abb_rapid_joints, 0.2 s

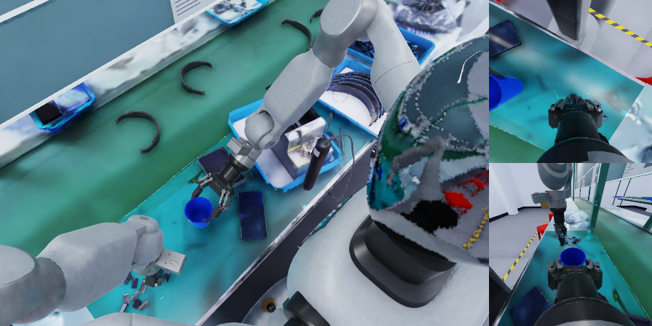R joints -145 -64 60 100 80 24 -14, 396 56 85, 3 85 -53, 100 -4 0, 73. L joints 128 55 -48 -116 -7 2 33, 344 232 17, 0 0 -100, -46 89 0, 19. Camera 37 236 964, 37 -38 -85, -71 -70 0
T_ROB_R: MoveAbsJ [-145.2,-64.5,60.0,100.0,80.0,24.5,-13.6], vmax, fine, tool0;
T_ROB_R: g_MoveTo 73.5;
T_ROB_L: MoveAbsJ [128.2,55.3,-47.9,-116.1,-6.6,2.4,33.2], vmax, fine, tool0;
T_ROB_L: g_MoveTo 18.9;

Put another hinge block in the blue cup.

T_ROB_R: g_MoveTo 60.2;
T_ROB_L: MoveAbsJ [125.4,54.7,-47.8,-117.5,-7.4,1.8,34.6], vmax, fine, tool0;
T_ROB_L: g_MoveTo 14.3;
